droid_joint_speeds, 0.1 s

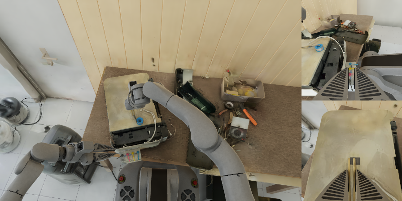R joints 25 10 -107 -42 156 -46 -47, 609 179 204, 31 21 -93, 31 -95 -11, 17. L joints 141 69 -59 -119 -42 8 -62, 337 243 229, 25 -74 -62, -96 -28 -4, 14. Camera 40 49 1277, 50 2 -87, 6 -100 1

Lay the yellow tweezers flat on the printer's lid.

[-0.08, 0.21, -0.01, 0.34, -0.05, -0.12, 0.10, 0.97, 0.00, 0.00, 0.00, 0.00, 0.00, 0.00, 0.00, 0.88]
